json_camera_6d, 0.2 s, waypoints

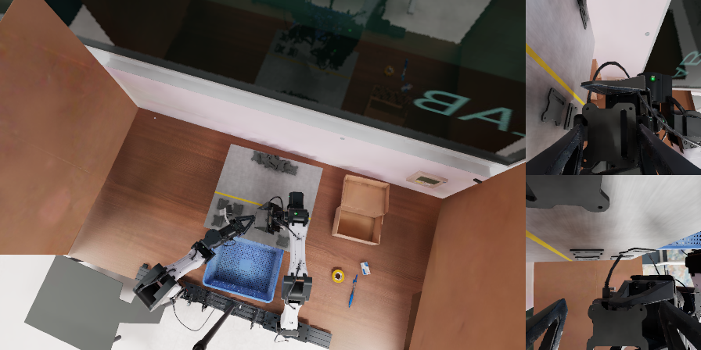R -18 180 1276, -85 7 52, -11 94 -31, 77. L -43 178 1258, 86 -47 19, 4 -32 -95, 42. Camera 1475, -1 -27 -96
{"right": {"position": [-0.018, 0.180, 1.276], "rotation": [0.516, 0.326, 0.792, -0.112, 0.942, -0.315], "gripper": 0.077}, "left": {"position": [-0.043, 0.178, 1.258], "rotation": [-0.506, -0.823, 0.257, 0.035, -0.318, -0.948], "gripper": 0.042}}

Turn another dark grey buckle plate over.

{"right": {"position": [-0.023, 0.177, 1.255], "rotation": [0.500, 0.326, 0.802, -0.129, 0.944, -0.303], "gripper": 0.078}, "left": {"position": [-0.043, 0.175, 1.249], "rotation": [-0.505, -0.825, 0.252, 0.020, -0.303, -0.953], "gripper": 0.000}}
